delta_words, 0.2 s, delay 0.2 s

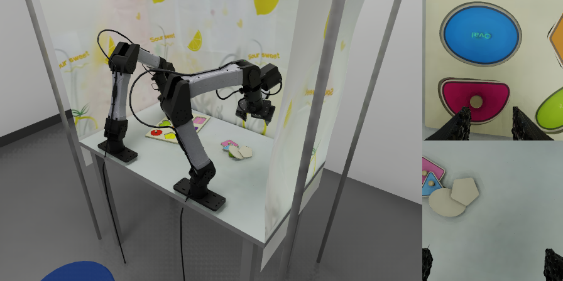R 168 554 994, 19 89 42, 92 -1 -40, 84. L -200 723 1432, 32 95 -3, -32 7 -94, 33. Camera 787, 0 54 84, 100 0 0

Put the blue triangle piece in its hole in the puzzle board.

R left 9 down 25 away 24 tipnear 2 ccw 4 tipright 1 close 17 L left 22 up 72 near 10 tipaway 2 ccw 14 tipright 7 open 24
